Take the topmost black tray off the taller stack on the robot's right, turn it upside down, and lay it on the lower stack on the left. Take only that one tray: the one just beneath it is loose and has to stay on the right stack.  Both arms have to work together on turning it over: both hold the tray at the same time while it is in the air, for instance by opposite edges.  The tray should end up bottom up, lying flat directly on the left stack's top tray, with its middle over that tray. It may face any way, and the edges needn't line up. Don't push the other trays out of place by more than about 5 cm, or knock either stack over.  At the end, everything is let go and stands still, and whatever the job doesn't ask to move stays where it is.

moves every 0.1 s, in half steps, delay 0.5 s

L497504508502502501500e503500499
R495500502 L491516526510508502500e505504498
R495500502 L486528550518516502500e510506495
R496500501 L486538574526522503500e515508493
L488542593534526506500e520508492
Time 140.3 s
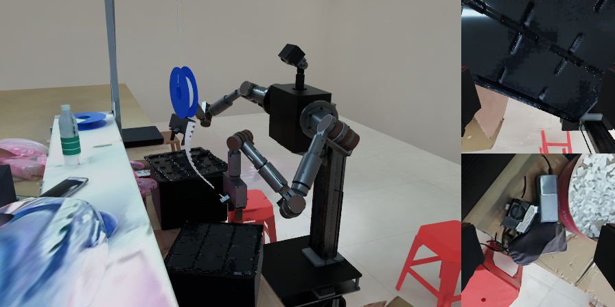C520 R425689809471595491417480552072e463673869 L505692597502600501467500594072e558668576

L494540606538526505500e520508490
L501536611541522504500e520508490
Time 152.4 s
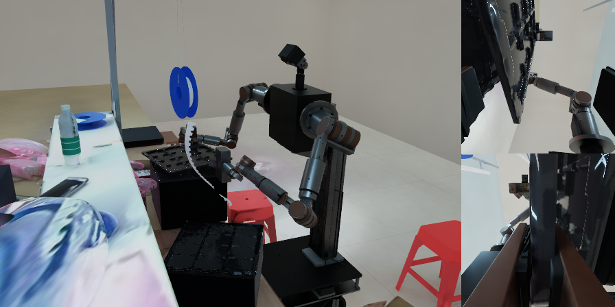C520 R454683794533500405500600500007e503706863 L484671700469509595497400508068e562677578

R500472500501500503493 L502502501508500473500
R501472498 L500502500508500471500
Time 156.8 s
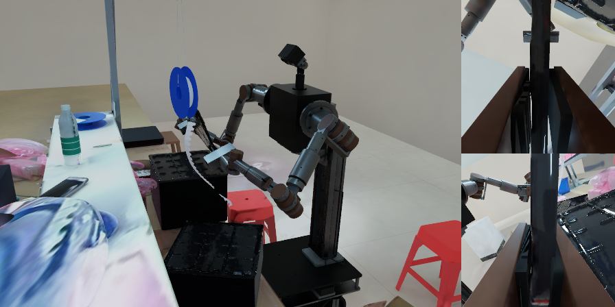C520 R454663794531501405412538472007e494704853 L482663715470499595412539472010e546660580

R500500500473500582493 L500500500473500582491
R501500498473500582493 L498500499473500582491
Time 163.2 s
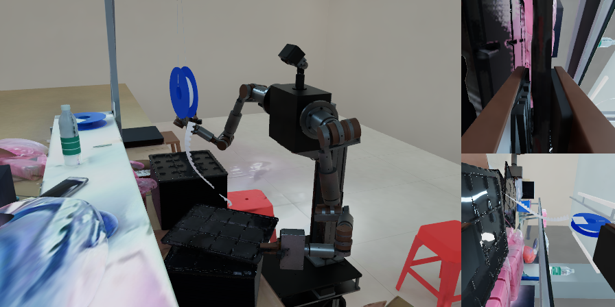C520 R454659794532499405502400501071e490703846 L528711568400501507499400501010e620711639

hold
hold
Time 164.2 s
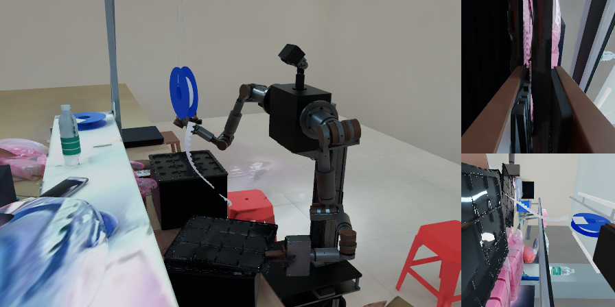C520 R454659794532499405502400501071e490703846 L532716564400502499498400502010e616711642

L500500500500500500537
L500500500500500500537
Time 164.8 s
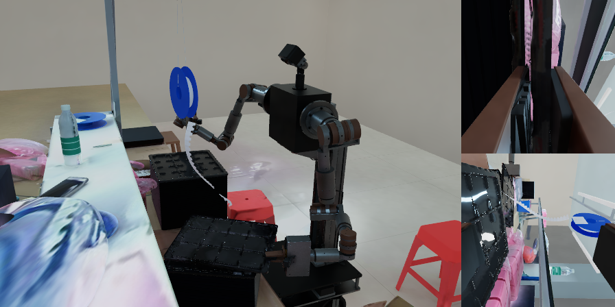C520 R454659794532499405502400501071e490703846 L532716564400502499498400501018e616712642

R497500509 L513500500
R494498517 L523500500
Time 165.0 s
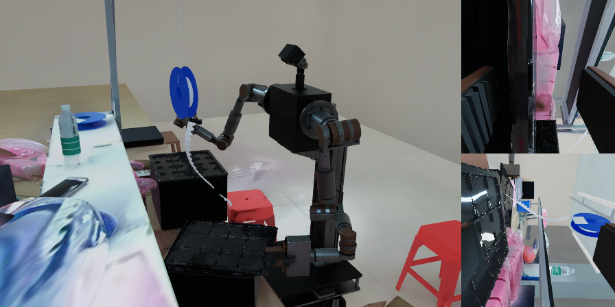C520 R454659794532499405502400501071e490703846 L532716564400502499498400501046e616712642

R493496519 L528500499
R493494519e495494530 L528498499
R493494519e496494535 L528498499
R495498519 L527500501
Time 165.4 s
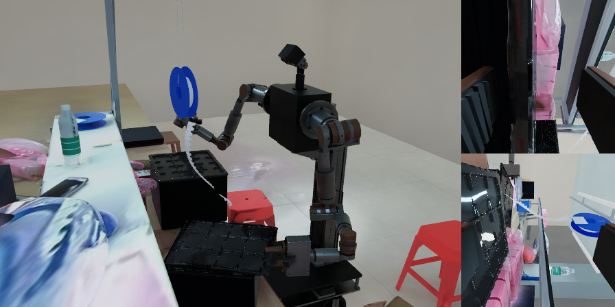C520 R454659794532500405502400501071e490703847 L532716564400502499498400501046e616711642

R494498517 L525500501
R495496515 L523500500
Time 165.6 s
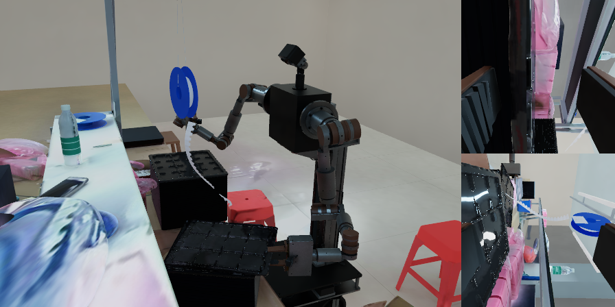C520 R453659796532500405502400501071e490703848 L534715565400501499499400501046e617711642

R496496511 L519500500
R497488509e496492522 L515490499
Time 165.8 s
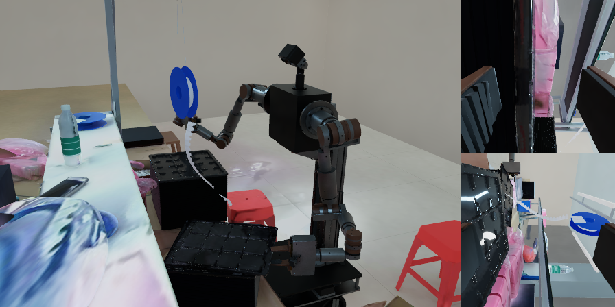C520 R452658798532500405502400501071e489702851 L537715565400501499499400500046e619711643

R497480509e491490524 L513480498
R497480509 L513476500
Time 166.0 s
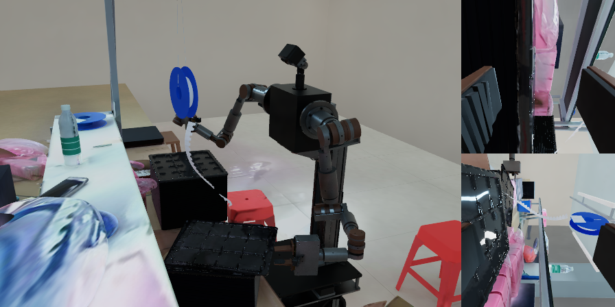C520 R452658800532500405502400501071e489702853 L540715565400501499499400500046e621711643

R497476509 L515476501
R497476509 L515476501
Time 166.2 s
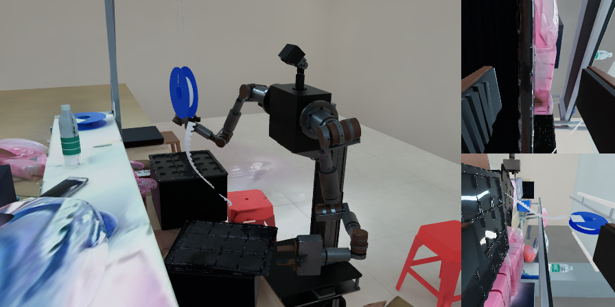C520 R451658801532500405502400501071e488701854 L542715565400501499499400500046e622711643

R497476508 L513478500
R498484506 L509486499
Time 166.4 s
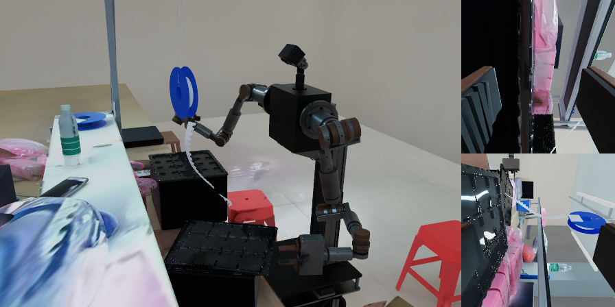C520 R451656803532500405502400501071e487700856 L544714565400501499499400500046e623710643

R499494502e499496515 L504494499
Re502498513
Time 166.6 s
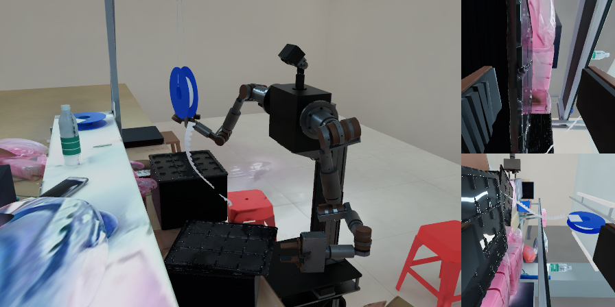C520 R451654804532500405501400501071e486699858 L546711565400501499499400500046e624710643

hold
hold
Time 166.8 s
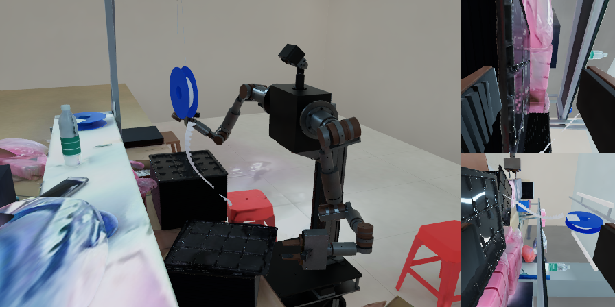C520 R450651804532500405501400501071e485698858 L547709565400501498499400500046e625710643

hold
hold
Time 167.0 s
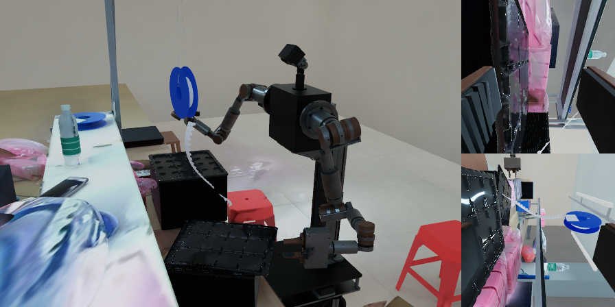C520 R450650805532500405502400501071e484698859 L548708565400501498499400500046e626710643

hold
hold
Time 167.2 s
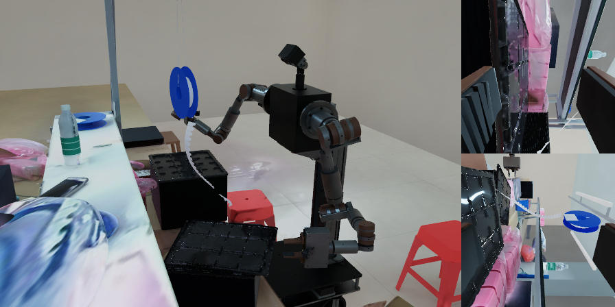C520 R450649805532500405501400501071e484697860 L548707565400501498499400500046e626710643

hold
hold
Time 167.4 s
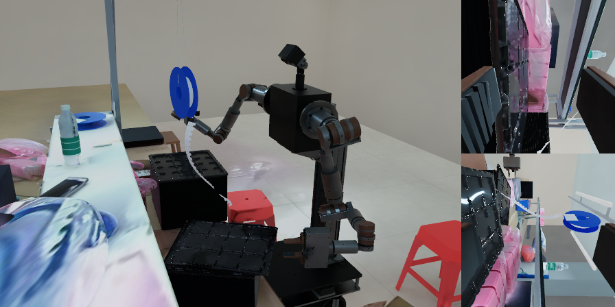C520 R450649805532500405502400501071e484697860 L548707565400501498499400500046e626710643

hold
hold
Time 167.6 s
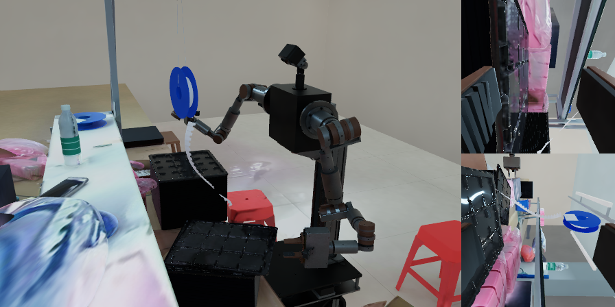C520 R450649805532500405502400501071e484697860 L548707565400501498499400500046e626710643

hold
hold
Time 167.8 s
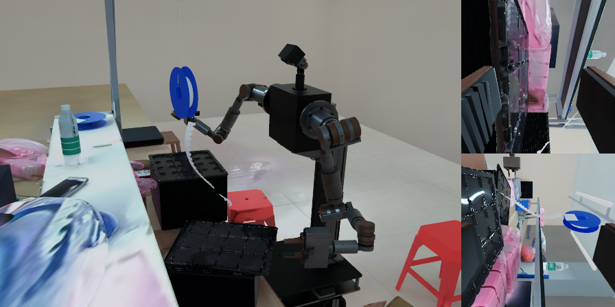C520 R450649805532500405502400501071e484697860 L548707565400501498499400500046e626710643

hold
hold
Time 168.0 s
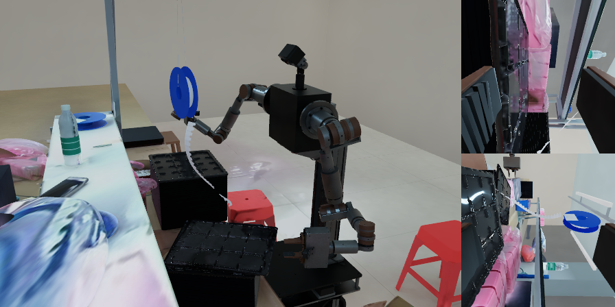C520 R450649805532500405502400501071e484697860 L548707565400501498499400500046e626710643

done
